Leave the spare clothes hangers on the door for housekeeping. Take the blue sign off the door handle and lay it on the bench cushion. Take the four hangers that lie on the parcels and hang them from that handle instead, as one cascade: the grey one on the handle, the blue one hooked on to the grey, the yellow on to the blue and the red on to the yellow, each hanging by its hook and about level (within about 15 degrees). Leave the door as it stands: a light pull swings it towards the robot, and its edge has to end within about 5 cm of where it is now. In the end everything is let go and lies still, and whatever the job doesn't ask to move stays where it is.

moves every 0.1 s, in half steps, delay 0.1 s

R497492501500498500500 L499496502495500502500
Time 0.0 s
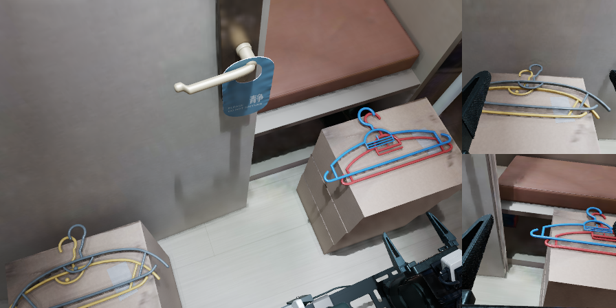C565 R589700301460502591591496540101 L433697238460501592591496540101

R496484500501498503500 L499494504489500506500
R485462500502492505500 L498486510476502512494
R480444501503490510500 L497482514468502515494
R476432506503488510500 L493480519466502515491
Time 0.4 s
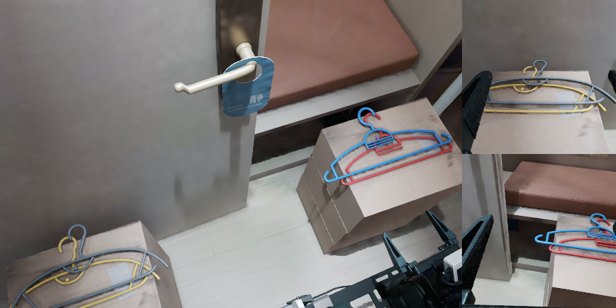C565 R587696301456499590590497544101 L433696239461508592592506539098

R476430507503488510500 L487482521464502514494
R482452508500490506500 L491490516476502507500
R483454510500492504500 L493490519476504507494
R474442511502486507500 L489490522471506512495
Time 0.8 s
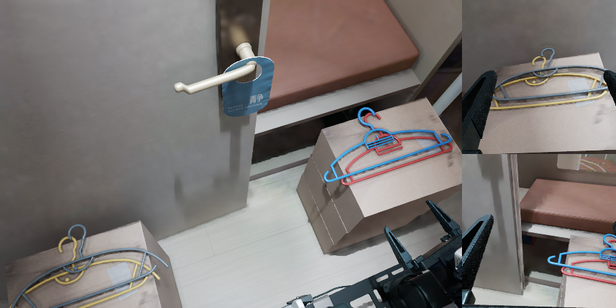C565 R582683301448494585585501552101 L432693243462524589591524533088

R481452510500490506500 L490488520477504508500
R476454512500488504495 L489492522476506507494
R471444514502486507495 L487492527470508512494
R480454513500492504500 L489492523477508508500
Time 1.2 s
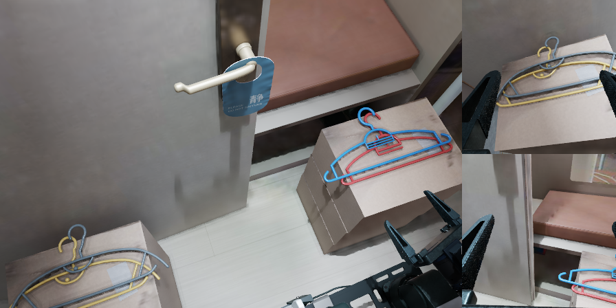C565 R578673303442490581581504559099 L430691246463534586590535525082

R478458517499492504500 L485496526476508506494
R475446520502488507500 L474498526471508508495
R477456519500490504500 L480498524476506506500
R476458523499490504500 L476502527476506506494
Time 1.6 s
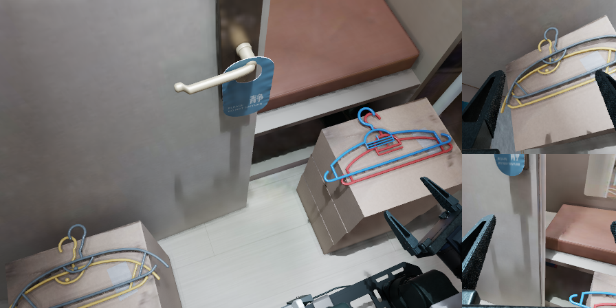C565 R574663305436485576576506565097 L428690252467546582589544511076

R469450524500486506500 L480504535471514508494
R475458520502488505500 L480502529477510504500
R473462526500486504500 L477508532478510502493
R468452532500486504500 L473510536473516504494
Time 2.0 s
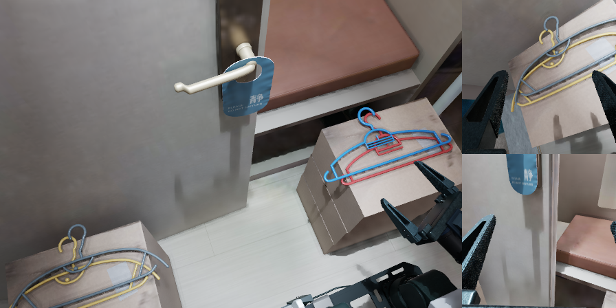C565 R569655307430482569569507572097 L424690257470557576587549497069

R477460530501492503500 L475508531478512502500
R470466531499488502494 L470516531478512502494
R464456535500482504494 L468520537474518505494
R472464532500488504500 L473516530478512500500
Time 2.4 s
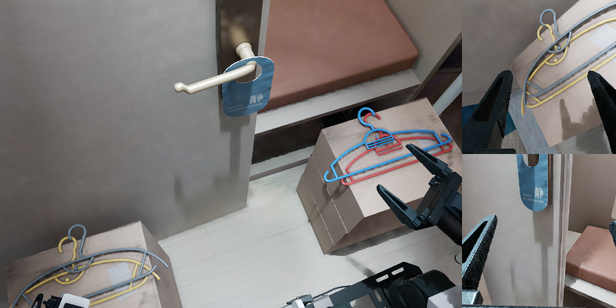C565 R562644312423477560560507580092 L419693264477569569583551477060

R471472540499488502500 L470524531477514497493
R463464544501482503500 L464528537476520501493
R471470540501488503500 L466526532481514499500
R470480548499488502500 L467534530480516496493
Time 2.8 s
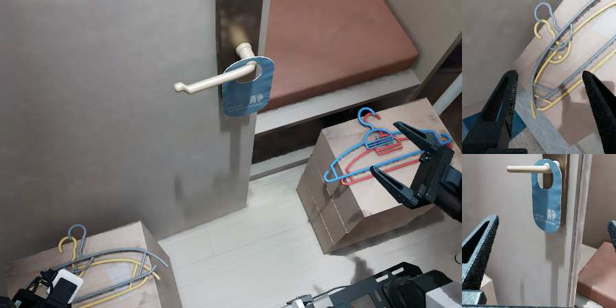C565 R557637319419475553553507585092 L413697270484578560579546461054

R461474549501482503500 L461540534477522497494
R470478544501486503500 L465534529482514497500
R469492552498486499494 L466544525481514493493
R464490552500482500494 L466548527481522494493
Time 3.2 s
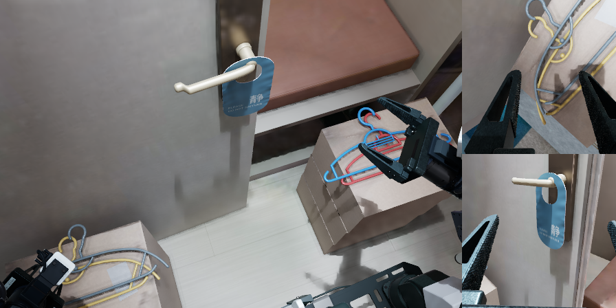C565 R551633324413473542542506591090 L408703275493585552573540445045

R469490552502486501500 L464544526484518496500
R467504556499486497500 L465554523484518491492
R466506558501482498500 L463558522484522491493
R470504555501484498500 L463558522486518492500
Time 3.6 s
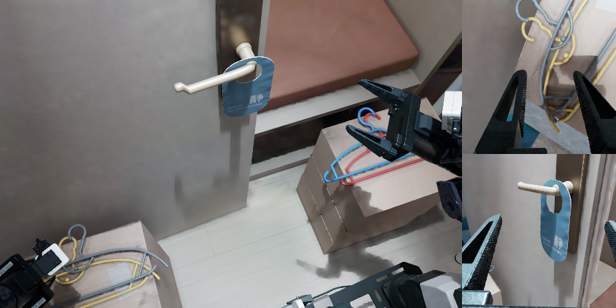C565 R545630332409472530530502595087 L401712280503590544564532430035

R470520559499486497500 L467564519487518490492
R471522557499484497500 L468566515487522489493
R472524555500484496500 L466566515487520489500
R481520542499492497500 L477548508490510492500
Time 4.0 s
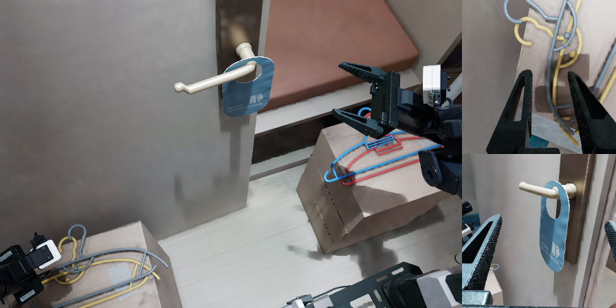C565 R539633341405473519519501598087 L395723283515592536554522419029

R487518533499494497494 L483540504494508493492
R490518526501492498494 L487534501498510495492
R490516524501494498500 L484534502498510495500
R490520526499496497500 L489532500496508494500
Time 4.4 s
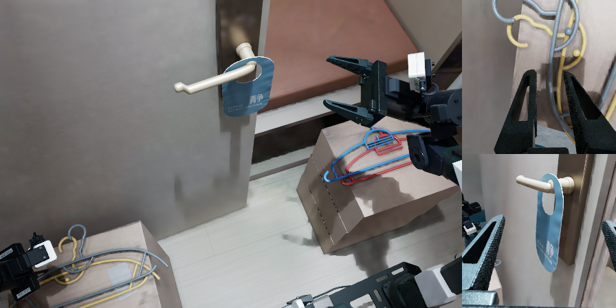C565 R537635344404474514515499599082 L393729284520592533550519415022

R492514520 L490526503496506494500
R494510515500496500500 L491520501497504497500
R495510513 L491518501499504497500
R497510514498496499500 L494516500499504497500
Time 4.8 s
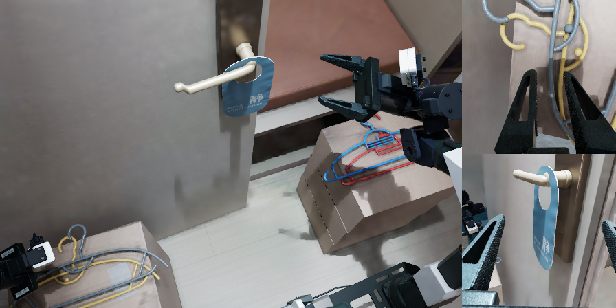C565 R536637347404475512512499599082 L391734285524592530547516413021

R497510514 L494516500499504497500
R497508514501498498500 L494516500497504497500
R496506509 L496510500
R499504508 L497504501
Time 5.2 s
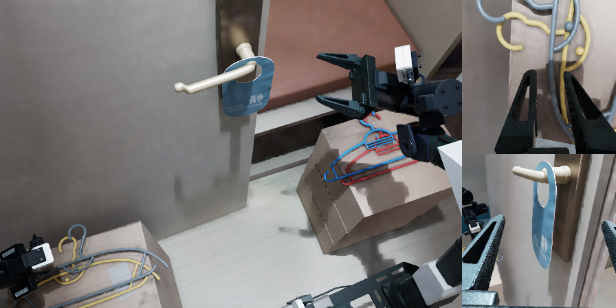C565 R535638349403476509510499600082 L390737285527592528544514412021

R500504504
R500504504
R500504504
R500504504
R500502504
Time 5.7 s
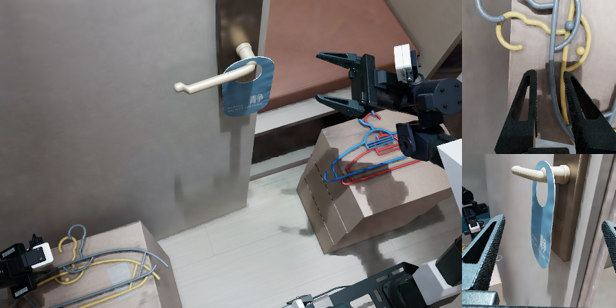C565 R535638349403476509510499600082 L390737285527592528544514412021

hold
hold
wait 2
R491504501501496498492 L500508500498500499500
R484510502500492496492 L500516500496502499500
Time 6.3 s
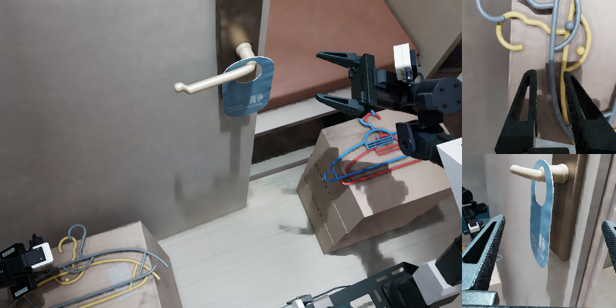C565 R535638349403476509509498600078 L390737285527592528544514412021

R465522508500482489475 L500538504486504497500
R446534511500474485479 L502556507481504494500
R434540515498470484465 L505564509481504493500
R429542515496470483475 L507562505481504493500
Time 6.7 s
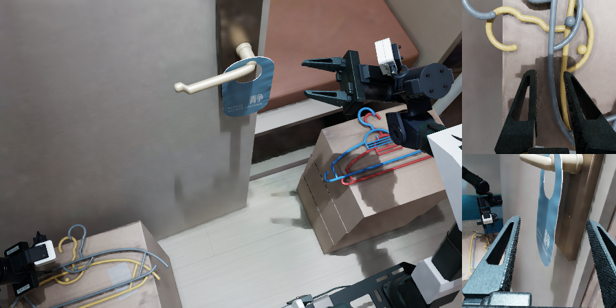C565 R528642350401483496497497600050 L390743285529593520543506410021

R431534511496476488483 L503550503485502494500
R436526505497482492494 L503540503489500496500
R439518495500488496500 L502524501494500498500
R439514491499492497500 L504512501
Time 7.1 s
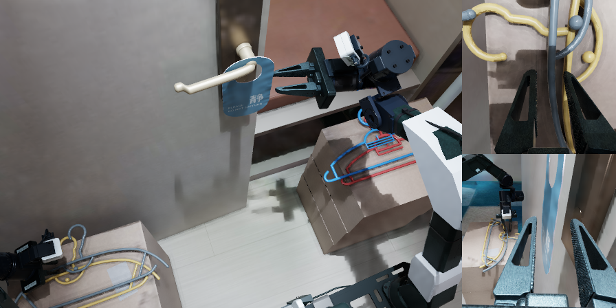C565 R515648352402491481481498598027 L390753286533594512542496409021

R460506493498496499473 L504504501498500499479
R483502495498498499473 L502502501500500500479
R496500500498500499487 L501502503500500500491
L501502503500500500494
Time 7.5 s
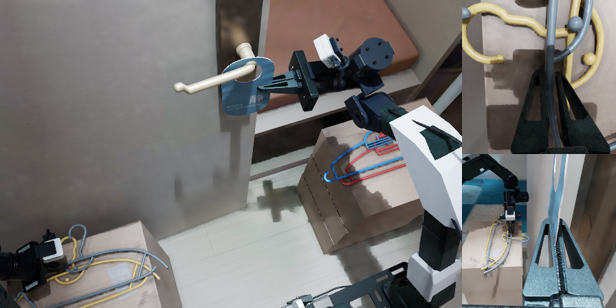C565 R510649351403492479479499598002 L390753286533594511542496409007

L501500503500500500494
L502500501500500500494
R499496497499504502499 L502472494
R499494497499508502499 L504442489
R500494494500508500499 L503428488
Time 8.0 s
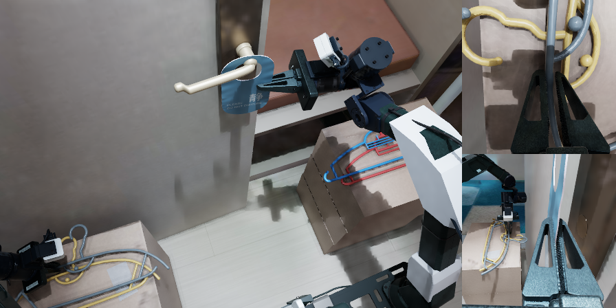C565 R510649352402491482482500598002 L392750285535593510542494409007

R501482487500520500499 L497450497
R500472485500532500499 L494480498
R501470475502534501499 L497496497
R502472468502534501499 L498500495
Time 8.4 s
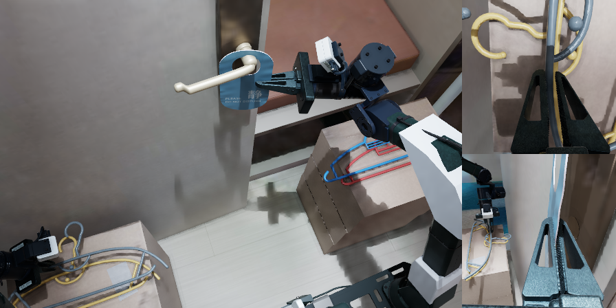C565 R509646352400491503503500600002 L392743285533594512542496409007

R499484470500536500499 L498500495
R495490468500536500499
R492492467502534501499
R488494465502534501499
